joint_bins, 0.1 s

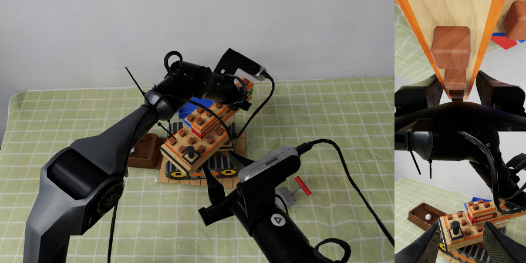R joints 78 71 -39 85 -49 -63, 227 -16 271, 84 47 -28, 49 -87 1, 45. L joints -33 128 -114 -11 41 14, 481 -65 150, 45 -46 -77, 69 72 -2, 44. Camera 13 -3 711, 54 5 -84, 1 -100 -5

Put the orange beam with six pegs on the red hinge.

128 128 128 128 128 128 116 128 128 128 128 128 128 90
